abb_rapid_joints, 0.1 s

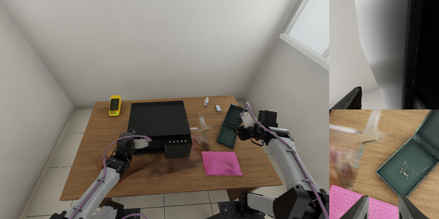R joints -15 73 65 -46 -18 -23, 332 -345 232, 62 15 -77, 24 -97 0, 26. L joints -20 63 37 -1 -18 82, 353 238 223, 91 0 -42, -42 2 -91, 41. Camera -80 76 898, 67 -3 -74, -6 -100 -1
T_ROB_R: MoveAbsJ [-15.0,72.9,65.3,-46.5,-17.8,-23.0], vmax, fine, tool0;
T_ROB_R: g_MoveTo 25.9;
T_ROB_L: MoveAbsJ [-19.8,62.8,37.5,-0.5,-18.0,82.5], vmax, fine, tool0;
T_ROB_L: g_MoveTo 40.6;

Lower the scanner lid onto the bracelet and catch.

T_ROB_R: MoveAbsJ [-14.8,72.9,65.4,-46.9,-17.8,-22.9], vmax, fine, tool0;
T_ROB_R: g_MoveTo 26.6;
T_ROB_L: MoveAbsJ [-21.9,57.6,34.4,-3.6,-20.0,80.5], vmax, fine, tool0;
T_ROB_L: g_MoveTo 39.5;
